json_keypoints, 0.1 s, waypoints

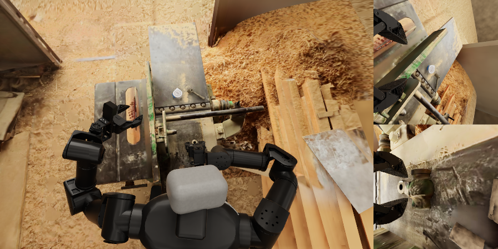R 378 -5 19, 49 8 -87, -17 99 0, 47. L 463 292 201, 71 -41 -57, -50 -86 0, 77. Camera 64 24 1174, 34 2 -94, 8 -100 1
{"right": {"points": [319.1, -14.9, 122.9, 383.3, -38.2, 18.6, 371.9, 28.2, 18.6]}, "left": {"points": [378.3, 341.6, 269.2, 438.9, 249.7, 200.8, 487.9, 333.9, 200.5]}}

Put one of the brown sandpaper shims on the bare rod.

{"right": {"points": [320.1, -15.4, 123.5, 385.1, -38.5, 19.5, 373.0, 28.6, 19.5]}, "left": {"points": [378.5, 342.4, 268.9, 438.6, 249.9, 200.9, 488.1, 334.2, 200.3]}}
